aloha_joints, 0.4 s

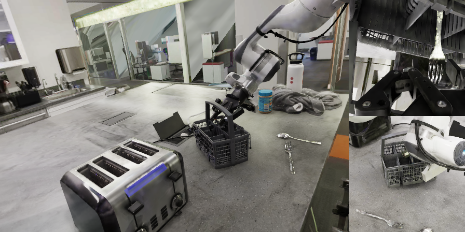R joints -42 42 12 -94 52 109 -141, 638 -152 149, 29 80 -52, -96 27 -12, 44. Camera 229 567 504, 62 -70 -36, -78 -62 -13
[-0.726, 0.733, 0.216, -1.643, 0.913, 1.910, -2.464, 0.50]

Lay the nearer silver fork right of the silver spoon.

[-0.723, 0.716, 0.215, -1.675, 0.920, 1.934, -2.480, 0.50]
